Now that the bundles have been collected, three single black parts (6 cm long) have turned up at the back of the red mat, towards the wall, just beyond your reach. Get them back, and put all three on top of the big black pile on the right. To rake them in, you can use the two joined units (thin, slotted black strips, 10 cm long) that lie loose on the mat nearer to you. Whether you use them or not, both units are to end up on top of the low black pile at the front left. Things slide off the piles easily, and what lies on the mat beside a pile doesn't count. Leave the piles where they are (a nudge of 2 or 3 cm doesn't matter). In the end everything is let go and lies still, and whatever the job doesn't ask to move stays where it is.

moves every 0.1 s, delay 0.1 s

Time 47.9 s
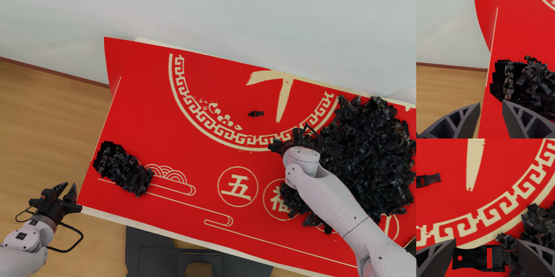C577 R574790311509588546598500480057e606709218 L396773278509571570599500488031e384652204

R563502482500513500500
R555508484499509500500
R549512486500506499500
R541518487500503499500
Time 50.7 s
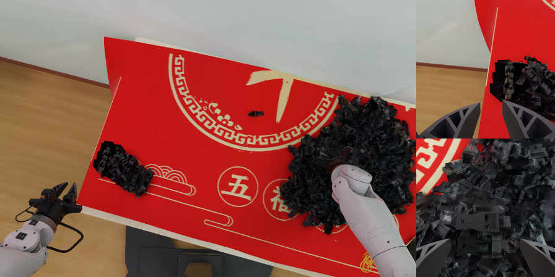C577 R610797299517589543593499464067e612705203 L396773278509571570599500488031e384652204

R462483526501490500509
R452498539501487500509
R443506544501485501505
R445506544501485501500
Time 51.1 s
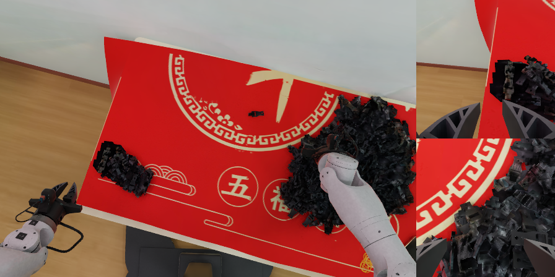C577 R595793310511589545598500478075e609707211 L396773278509571570599500488031e384652204

R446506543500486500500
R446506543500486500500
R446509542501487500500
R448513541501488500500
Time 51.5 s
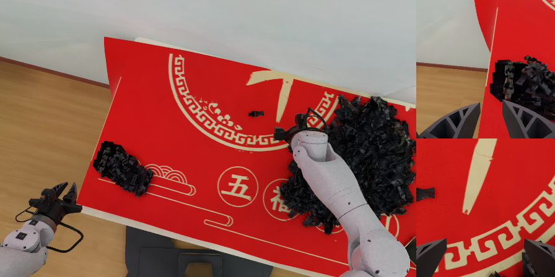C577 R572796327500588547600500499075e598712228 L396773278509571570599500488031e384652204

R453519536500491500500
R460522532500495499500
R469522524
R475521517
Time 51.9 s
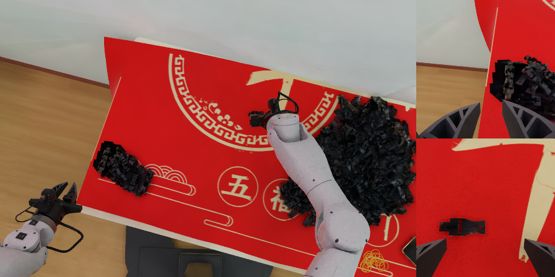C577 R554804341495588547599500510075e581717242 L396773278509571570599500488031e384652204

R485515511
R490510508
R496504505
hold
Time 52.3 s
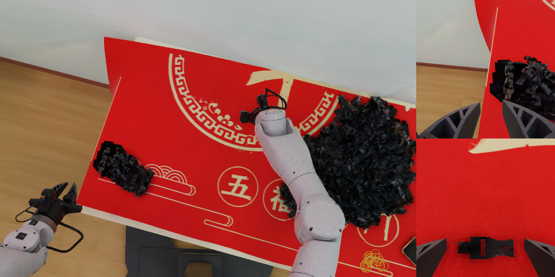C577 R548810346495588547599500510075e570720247 L396773278509571570599500488031e384652204

hold
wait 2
R501506501500501500495
R502511502500502500495
R501511501500501500495
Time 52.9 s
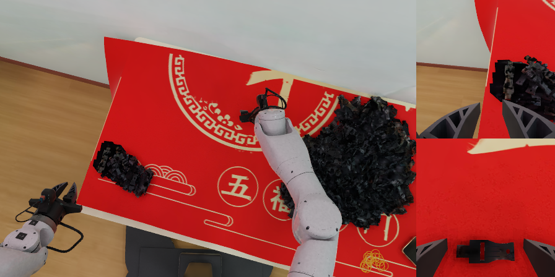C577 R548811347496588547600500509072e569721247 L396773278509571570599500488031e384652204

R501508501
R501507500
R500507499
R499504499499500500495
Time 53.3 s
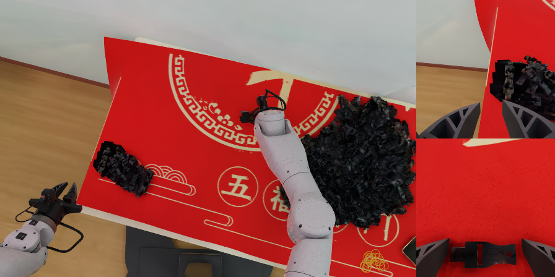C577 R549814347496588547600500509069e566722248 L396773278509571570599500488031e384652204

R500504498499500500495
R500503497499500500492
R500503496499500500492
R500504496499500500492
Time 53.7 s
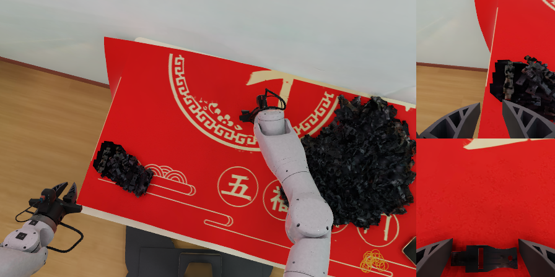C577 R548814348496588548600500509061e565723248 L396773278509571570599500488031e384652204

R501503497499500500492
R501503497499500500492
R501503497499500500492
R501503497499500500495
